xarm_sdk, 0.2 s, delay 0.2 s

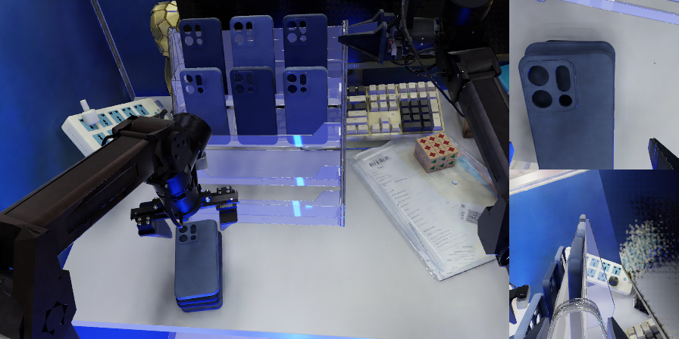R 578 -32 301, 6 100 5, 95 -5 -30, 41. L 322 224 109, 11 1 -99, 17 -99 1, 87. Camera -121 2 766, 65 15 -74, 9 -99 -12
right.set_servo_cartesian([578.4, -31.6, 301.3, -81.4, -72.3, -11.9])
right.set_gripper_position(395)
left.set_servo_cartesian([322.1, 224.1, 108.6, 179.7, -6.5, 9.8])
left.set_gripper_position(844)

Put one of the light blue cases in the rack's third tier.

right.set_servo_cartesian([578.6, -31.4, 301.2, -81.4, -72.3, -12.1])
right.set_gripper_position(248)
left.set_servo_cartesian([315.6, 229.9, 99.4, 180.1, -1.0, 9.7])
left.set_gripper_position(850)
